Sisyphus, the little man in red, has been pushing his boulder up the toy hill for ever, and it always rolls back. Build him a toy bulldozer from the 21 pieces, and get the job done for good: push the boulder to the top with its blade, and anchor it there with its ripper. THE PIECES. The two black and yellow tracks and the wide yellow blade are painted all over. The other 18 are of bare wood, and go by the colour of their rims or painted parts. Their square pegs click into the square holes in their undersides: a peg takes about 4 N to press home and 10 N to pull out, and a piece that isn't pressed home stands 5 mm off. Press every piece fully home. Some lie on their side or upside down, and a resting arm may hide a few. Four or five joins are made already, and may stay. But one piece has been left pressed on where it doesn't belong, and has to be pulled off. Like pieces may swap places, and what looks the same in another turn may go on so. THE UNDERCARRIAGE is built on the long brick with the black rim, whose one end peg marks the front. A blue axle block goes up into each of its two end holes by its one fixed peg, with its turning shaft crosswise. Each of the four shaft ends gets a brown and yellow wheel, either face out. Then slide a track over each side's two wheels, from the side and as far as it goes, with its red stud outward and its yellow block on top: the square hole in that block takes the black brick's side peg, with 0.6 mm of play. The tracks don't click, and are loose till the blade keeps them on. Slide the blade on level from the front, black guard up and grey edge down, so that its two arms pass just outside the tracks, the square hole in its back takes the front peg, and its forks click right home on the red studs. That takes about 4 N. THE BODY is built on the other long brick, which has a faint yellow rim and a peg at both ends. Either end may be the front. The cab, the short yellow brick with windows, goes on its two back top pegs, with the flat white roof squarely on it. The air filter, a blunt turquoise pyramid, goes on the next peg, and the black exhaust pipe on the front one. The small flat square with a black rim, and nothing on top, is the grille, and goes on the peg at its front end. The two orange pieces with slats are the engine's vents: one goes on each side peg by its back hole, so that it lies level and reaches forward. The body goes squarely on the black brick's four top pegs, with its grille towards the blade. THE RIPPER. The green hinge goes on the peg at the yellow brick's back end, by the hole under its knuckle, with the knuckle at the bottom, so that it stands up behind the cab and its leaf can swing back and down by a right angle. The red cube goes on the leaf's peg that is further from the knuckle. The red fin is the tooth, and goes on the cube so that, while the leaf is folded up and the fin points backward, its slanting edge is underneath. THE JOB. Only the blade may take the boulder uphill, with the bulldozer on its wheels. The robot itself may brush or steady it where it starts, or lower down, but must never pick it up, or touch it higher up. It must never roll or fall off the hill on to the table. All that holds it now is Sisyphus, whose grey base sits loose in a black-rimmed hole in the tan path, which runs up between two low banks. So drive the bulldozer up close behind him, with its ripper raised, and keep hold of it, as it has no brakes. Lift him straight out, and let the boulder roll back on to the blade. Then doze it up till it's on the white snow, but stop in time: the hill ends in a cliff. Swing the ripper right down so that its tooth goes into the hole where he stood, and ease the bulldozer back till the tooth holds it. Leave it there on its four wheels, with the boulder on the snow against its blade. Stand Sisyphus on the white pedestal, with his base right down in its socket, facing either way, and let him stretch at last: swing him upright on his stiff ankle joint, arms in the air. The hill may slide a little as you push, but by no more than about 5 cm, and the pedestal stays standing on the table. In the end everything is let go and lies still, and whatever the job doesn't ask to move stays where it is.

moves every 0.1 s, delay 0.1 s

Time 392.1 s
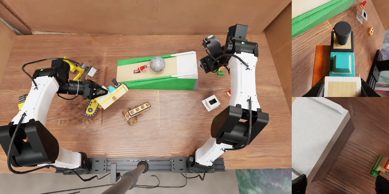C571 R571669355491591541587488548071 L456668318587549507545428447031

R531514516496515501500
R533517514495516501500
R535519514495516501500
R533518513496515500500
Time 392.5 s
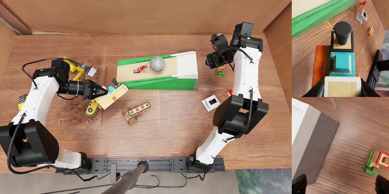C571 R580674360493593537594493534071 L456668318587549507545428447031

R534521511496515500500
R535522509495516500500
R533520508495515501500
R535524507495516501500
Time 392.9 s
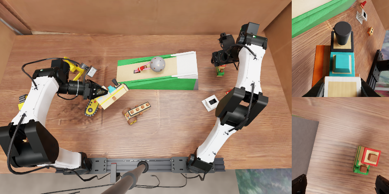C571 R591681363496594534598497520071 L456668318587549507545428447031

R533524506496515500500
R530523504496513500500
R520516502497509499500
R515515503498507499500
